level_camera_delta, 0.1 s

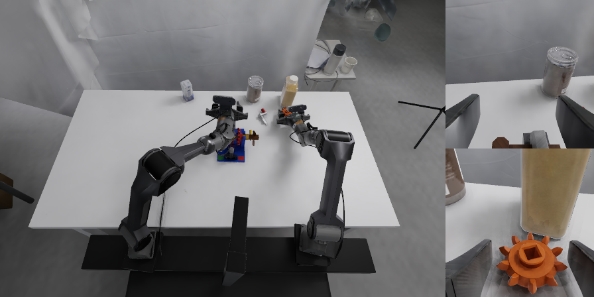R 329 903 771, -17 34 92, 98 0 18, 69. L 36 728 657, 12 28 95, 99 1 -13, 63. Camera 927, 1 85 52, 100 -2 0

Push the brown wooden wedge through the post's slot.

R500500500500500500501 L501501497502489500501
